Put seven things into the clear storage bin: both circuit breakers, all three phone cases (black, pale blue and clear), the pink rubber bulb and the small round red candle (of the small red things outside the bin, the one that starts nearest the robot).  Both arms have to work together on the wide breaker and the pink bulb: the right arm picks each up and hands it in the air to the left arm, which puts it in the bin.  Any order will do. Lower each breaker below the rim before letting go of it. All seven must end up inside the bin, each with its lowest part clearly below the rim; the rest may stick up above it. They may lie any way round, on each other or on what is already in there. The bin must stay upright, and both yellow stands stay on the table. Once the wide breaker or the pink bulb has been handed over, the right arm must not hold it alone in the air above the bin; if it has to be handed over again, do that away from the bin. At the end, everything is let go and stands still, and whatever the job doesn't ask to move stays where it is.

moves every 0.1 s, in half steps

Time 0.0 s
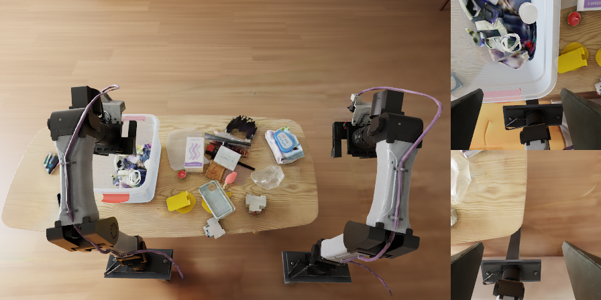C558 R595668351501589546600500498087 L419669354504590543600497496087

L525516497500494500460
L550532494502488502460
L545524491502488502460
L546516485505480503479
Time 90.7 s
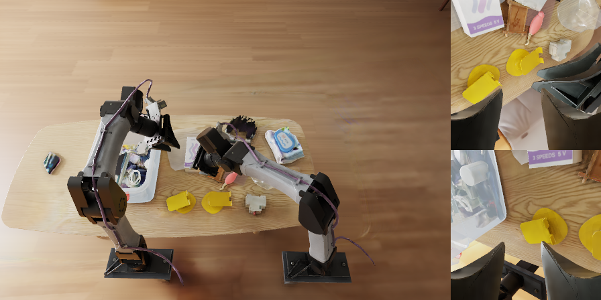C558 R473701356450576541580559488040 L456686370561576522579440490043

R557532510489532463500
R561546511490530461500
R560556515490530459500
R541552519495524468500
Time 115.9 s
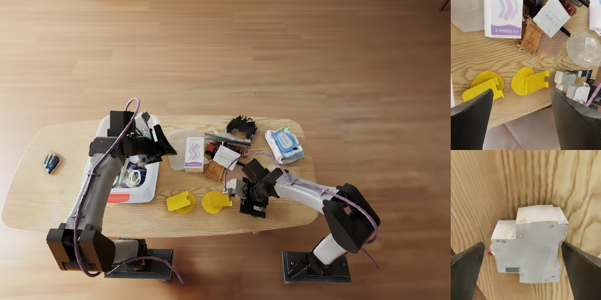C558 R529737334467594503513501599085 L451685362544573553583445507064

L511484486504502493500
L511484488503504495500
L509484488505504495500
L509484488505504497500
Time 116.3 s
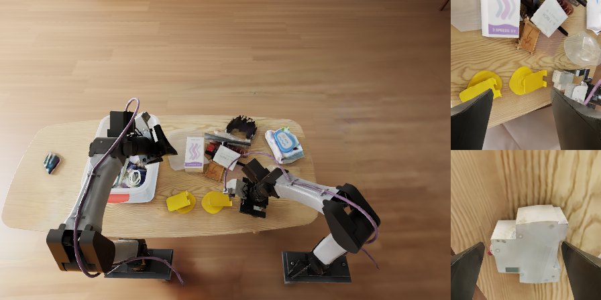C558 R529737334467594503513501599085 L451685362545572553583444506064

L506486489
L506492493
L503498497
hold
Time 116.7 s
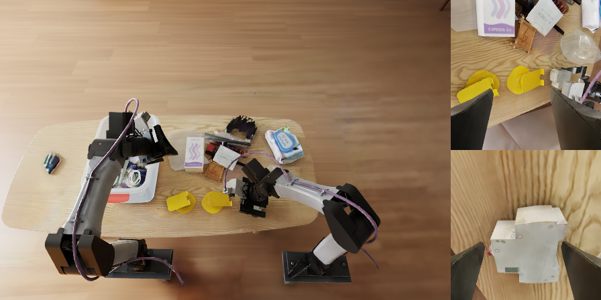C558 R529736334467594504513501599085 L452683361546571553582443504064

hold
hold
R500500500500500500460
R500500500500500500460
R500500500500500500460
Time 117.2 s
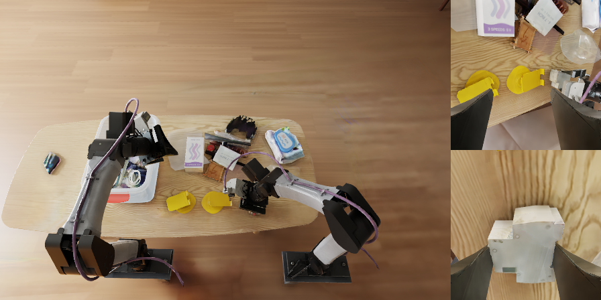C558 R529736334467594504513500599061 L452683361546571553582443504064

R500500498500500502460
R500500498500500500460
R500500498500500500460
R496478499498502508490
R494456501497502516490
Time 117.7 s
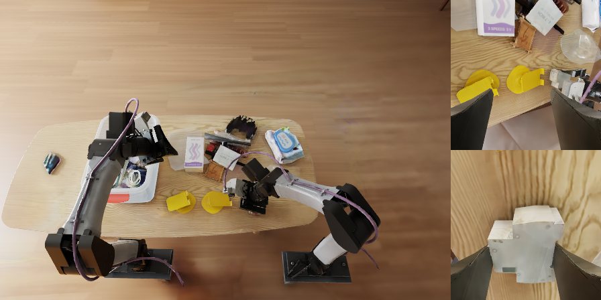C558 R529736334467594503513501599061 L452683361546571553582443504064

R476416507496502530490
R455378517497504542490
R428360530499504551490
R414362531497502553490
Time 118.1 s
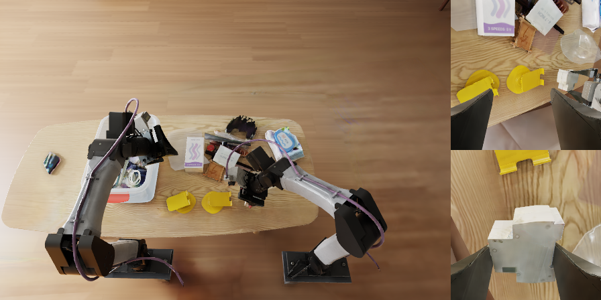C558 R522721338452588504515504599061 L452683361546571553582443504064

R406378529493500550490
R402390528490500549490
R407416525489500543490
R414436520488498538490
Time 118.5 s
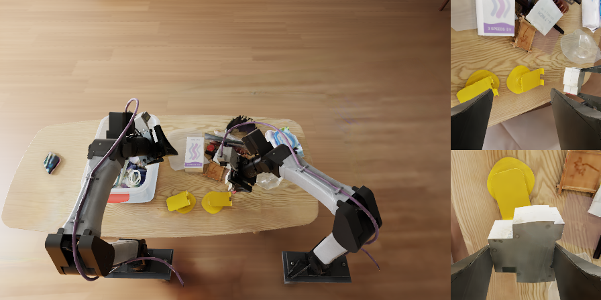C558 R508706345434575504515508599061 L452683361546571553582443504064

R420444520488498536490
R419448524490496537490
R418448528492496537490
R418452528494496538490
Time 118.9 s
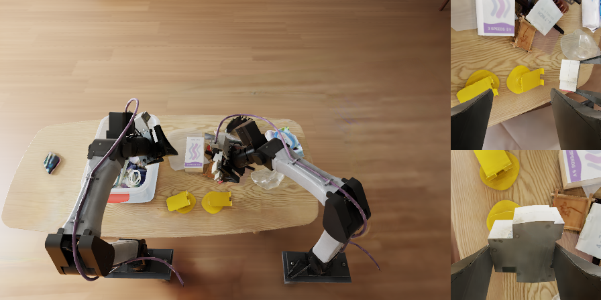C558 R496701353422563505514510598061 L452683361546571553582443504064

R417458523494494538490
R414462519492494535490
R413466514492492535490
R412472510493492533490
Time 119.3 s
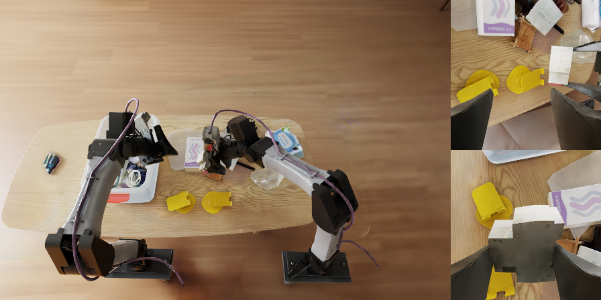C558 R482698360412547506512510599061 L452683361546571553582443504064

R417476505494492529490
R426480501493494525490
R437480497493494521490
R449478497496494518490
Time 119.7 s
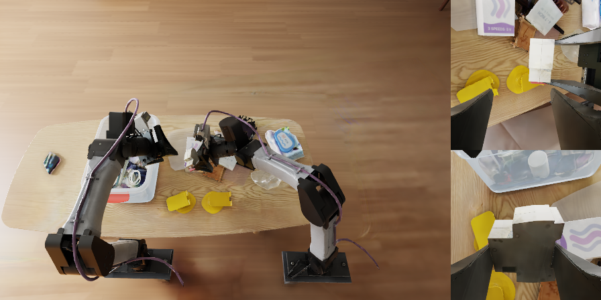C558 R472698362407537505510512599061 L452683361546571553582443504064

R456478497497494516490
R462478496499494514490
R468478495499494512490
R473478494500494510490
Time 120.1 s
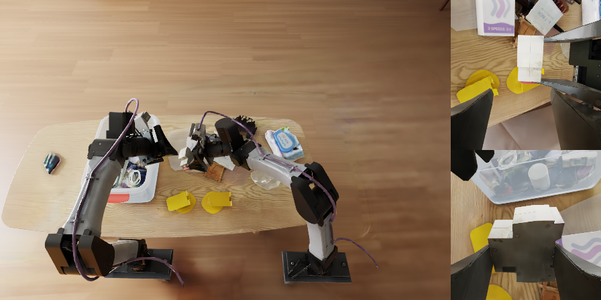C558 R466699363405532504509513599061 L452683361546571553582443504064

R473476494502494511490
R473476494502494511490
R473478494502494511490
R477478495500496508490
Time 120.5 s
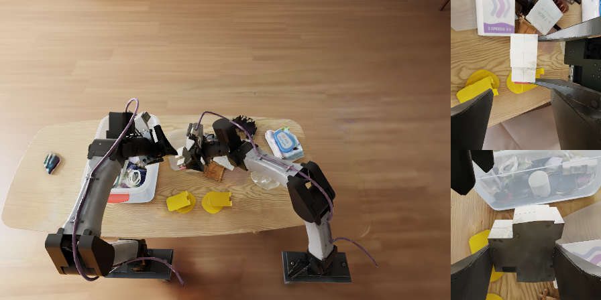C558 R463699364405530504508513599061 L452683361546571553582443504064

R483478494501496506490
R487476495503496507490
R491476496503496507490
R491478496503496507490
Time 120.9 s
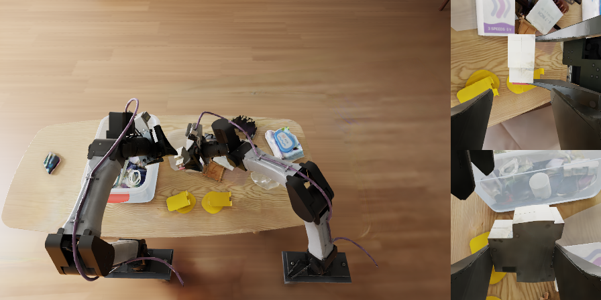C558 R462699364404529504508514599061 L452683361546571553582443504064

R491478496503496505490
R491480494503496505490
R493482494501496504490
R495488495
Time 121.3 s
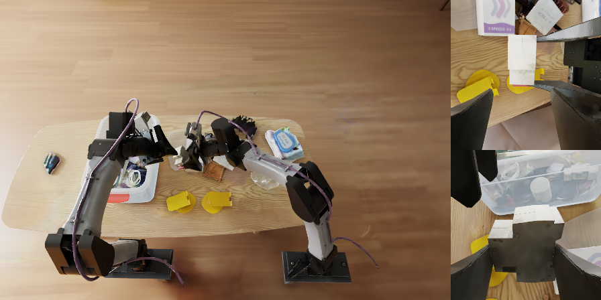C558 R462697363404528503507513599061 L452683361546571553582443504064

R497490497
R498494498
hold
hold
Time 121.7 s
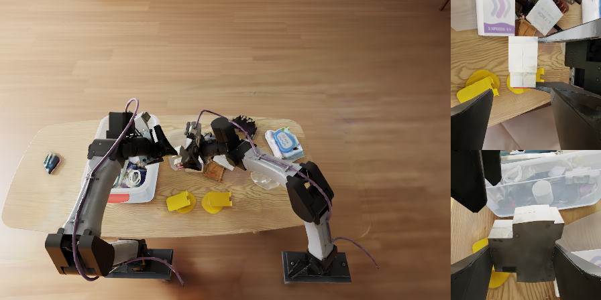C558 R461696363404527502506513599061 L452683361546571553582443504064

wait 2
L510512512
L519524527500504502500
L524536534
L520548533493500503500
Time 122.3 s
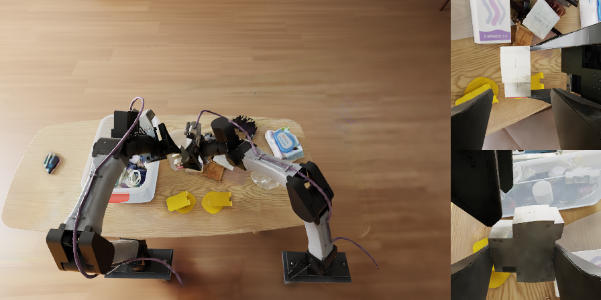C558 R461696363404527502506513599061 L455685364547570554583444500065

L515546526491498502500
L512540521492498500500
L510536521494496501500
L509536516492496500500
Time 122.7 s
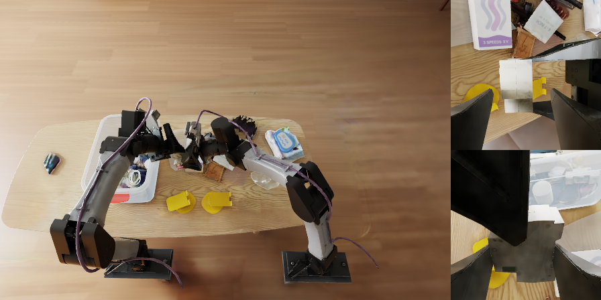C558 R461696363404527502506513599061 L457688367547570554584445500065

L509534514492496498500
L505530513492496498500
L506528511492498498500
L507530514494498499500
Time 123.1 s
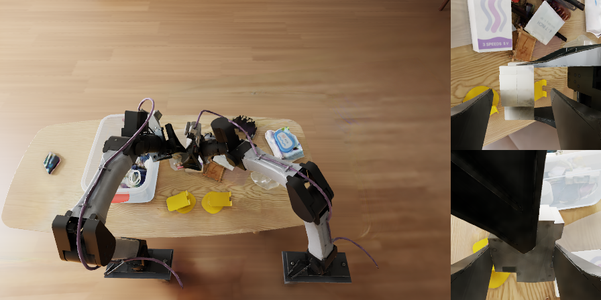C558 R461696363404527502506513599061 L458690368547571553583445500065

L510528512494498499500
L506526509492498500500
L503524507492496500500
L501520506494496499500
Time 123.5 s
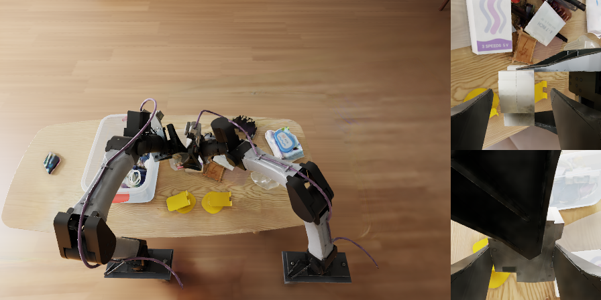C558 R461696363404527502506513599061 L459691369546571553584445500065

L499516506494498499500
L499516504494498499460
L499514504496498499460
L500508502496498499460
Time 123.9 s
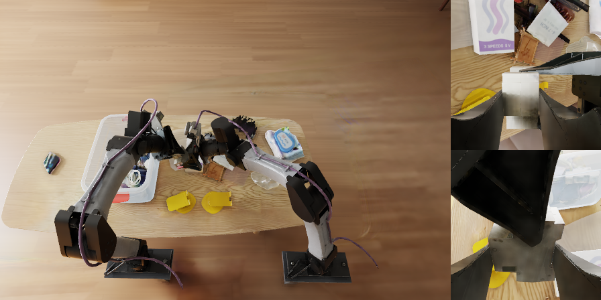C558 R461696363404527502506513599061 L459693369546572552584445502036

L502506500497500497466
L502504502498500498466
L502504500498500498466
L502504500
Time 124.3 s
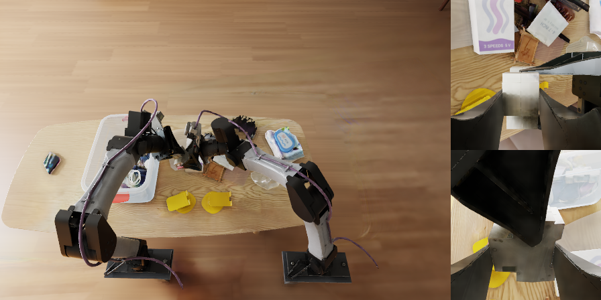C558 R461696363404527502506513599061 L459693369546572552584445502036

L502504500
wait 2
R500496500
R500496500
R500496500
R498496500
R498496500
R498496500
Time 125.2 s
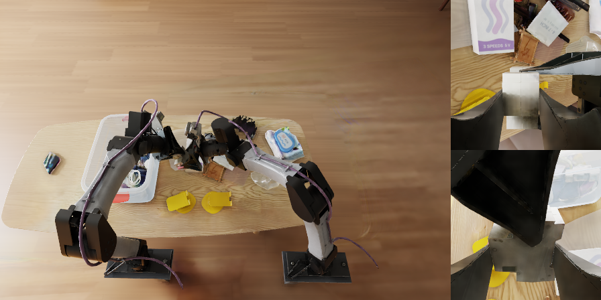C558 R461696363404527503507514599061 L459693369546572552583445502036

R498496500502500500522
R498496500502500500522
R498496500500500500519
R503498503 L500490500
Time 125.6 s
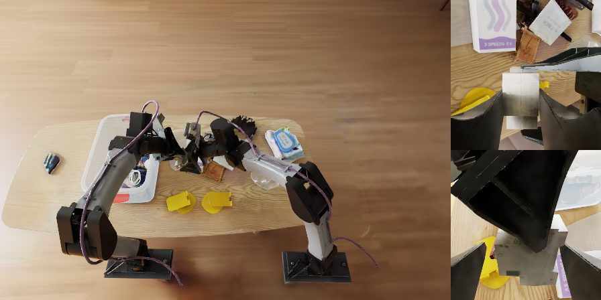C558 R461696362404527502506513599081 L459696369546573550583445504036

R505498507 L500484502
R505498505 L500484502
R503498505 L500484502
R515494505 L500484502
R528490504 L500486502
R545484499 L484462509505504505490
R566482500 L466440517507506508490
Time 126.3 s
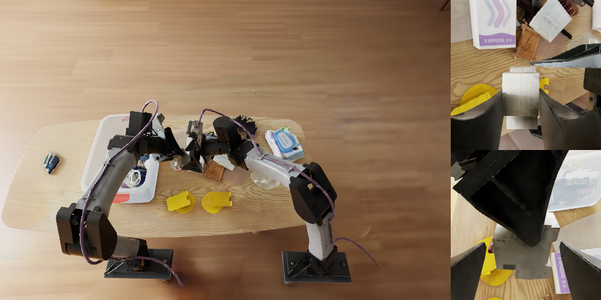C558 R464693363403526503506513599081 L458693368546574549584445504036

R558498496 L468442524509504506490
R550512486 L460448534509504508490
R546524475497496495500 L455458527501506513490
R549526470497496495500 L445448535503506513490
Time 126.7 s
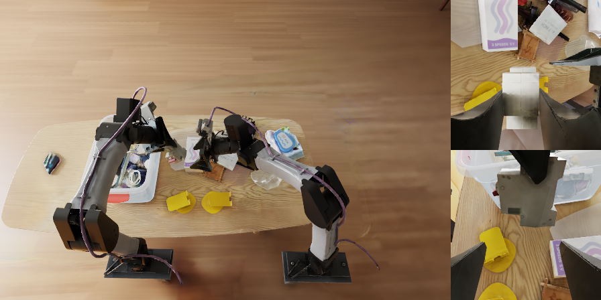C558 R471690361403525503506512599081 L452683371544575550586448502036

R543520479 L454456533508506512490
R548516477 L450458534507506514490
R553518472 L444462531503506515490
R560518468 L432458539503504517490
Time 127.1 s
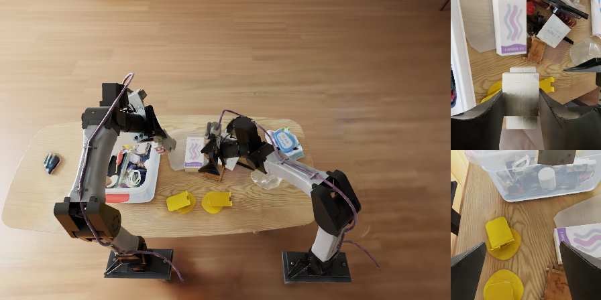C558 R479690358403526503506512599081 L444674375540576551588453500036

R549516474 L445470535505502515490
R544516475 L439480536504500517490
R544520475 L427490536501496523490
R549524474 L409492544500492527490
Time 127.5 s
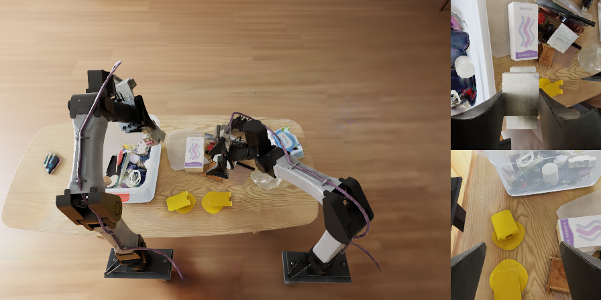C558 R485688355403525503506511599081 L435667380535577553591459499036

R540524478 L423502537501492525490
R526526485 L425520537503494525490
R515528489495498495500 L422536539502494527490
R512532492493500494500 L412544547504492531490
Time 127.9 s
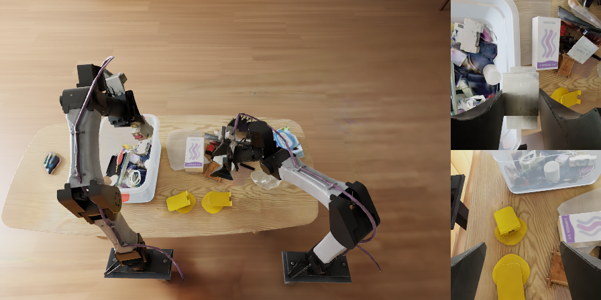C558 R488687353403524502505511599081 L425668385525578557595469501036

R509532494495500495500 L427544538500494527490
R509530494495500495500 L432560531497496526490
R509530494495500495500 L434576533497498524490
R509522496 L427590534497496526490
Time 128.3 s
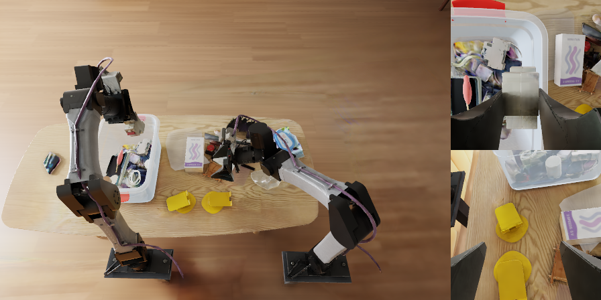C558 R489690352403526502505512599081 L416673392516577562598480500036

R506514499 L438578522493496523490
R502508498 L441576516493498523490
R500504498 L442580522497498524490
R500504498 L436594523495498523490
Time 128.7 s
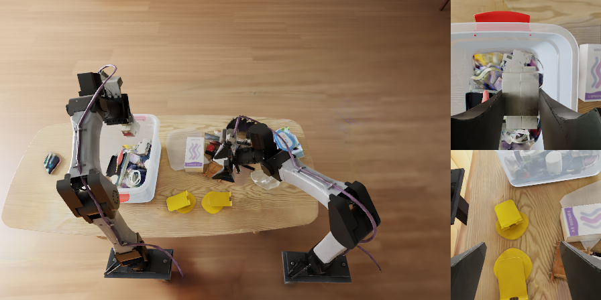C558 R490691352404527502506512599081 L409682397509576565599489500036

L445582511492496519490
L449582510492496519490
L452594512494496519490
L451610510492498521490
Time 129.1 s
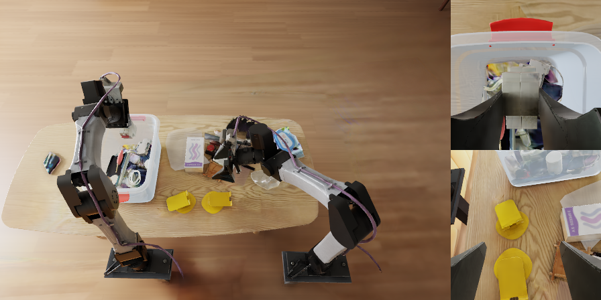C558 R490691352404527502505513599081 L404691401503574567600496499036

L457598501488496516490
L460598498488496516490
L465596499491496514490
L468598495491496512490
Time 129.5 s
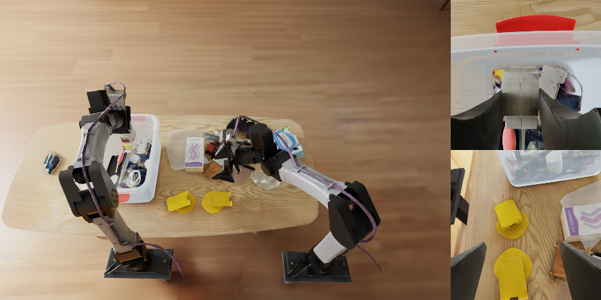C558 R490691352404527502505513599081 L401702403499573569600502499036

L471594490489496512490
L474576488488494510490
L476566489488494508490
L477560491490494508490
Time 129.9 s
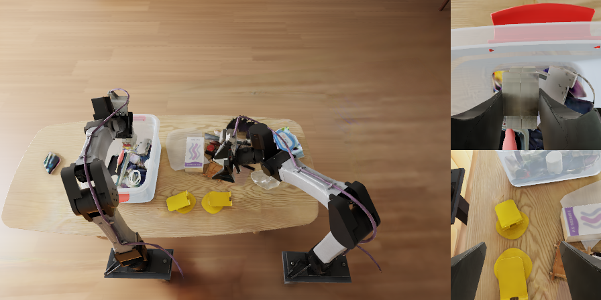C558 R490691352404527502505513599081 L400709404498573568600504499036

L478560489490496508490
L479562485488496508490
L480560488488496508490
L480556488491494506490
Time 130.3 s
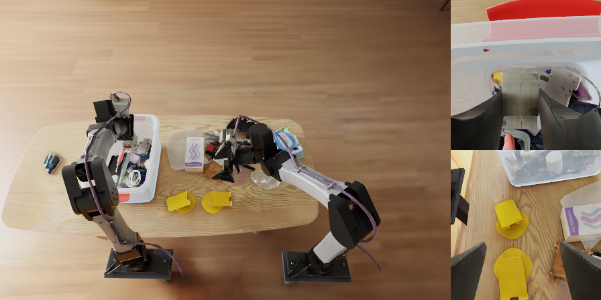C558 R490691352404527502505513599081 L400712404497573568600505498036

L480556488491494506490
L483554486491494506490
L483548486489496506490
L483542486489496506490
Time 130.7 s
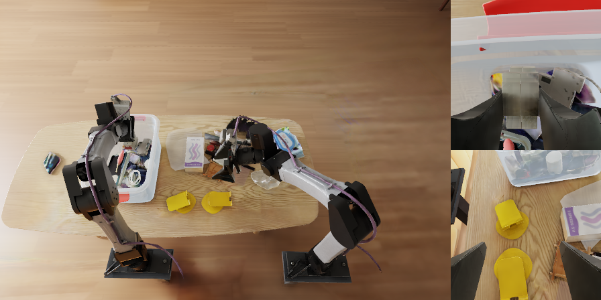C558 R490691352404527502505513599081 L399715404497573569600506499036

L483540486489496506519
L483538486491494506519
L483538486491494506517
L485538485489496504500
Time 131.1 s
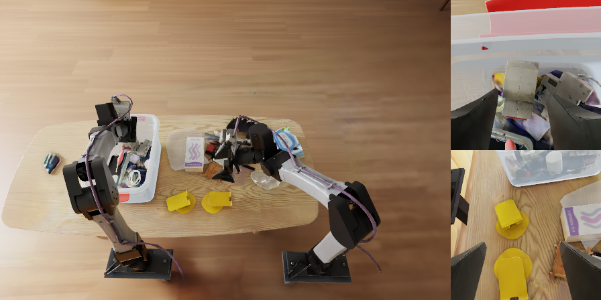C558 R490691352404527502505513599081 L398716404495573568600507499054

L490532488489496502500
L493520492494498501500
L499510494
L501504496
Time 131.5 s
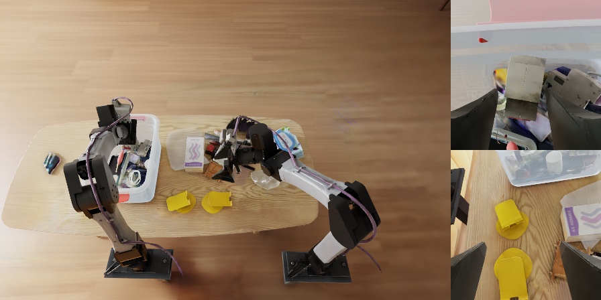C558 R490691352404527502505513599081 L397719402493575566600508500054

hold
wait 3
L504468499498498500500
L507440495494496499500
L508388491498488500500
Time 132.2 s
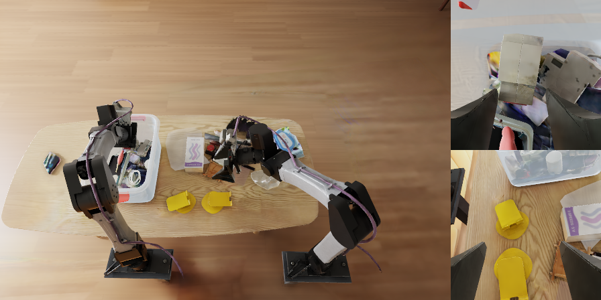C558 R490691352404527502505513599081 L398719397495582557600506501054

L509344496508480500500
L512326482515474495500
L511352496523480497500
L514346491528478496500
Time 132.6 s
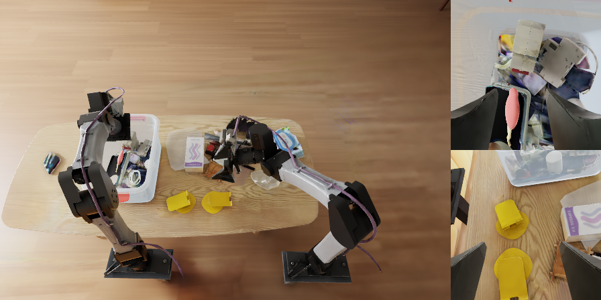C558 R490691352404527502505513599081 L398703393491584554599504510054

L514352474522476494500
L511342466522472492500
L509366486527478498500
L506402501527486500500
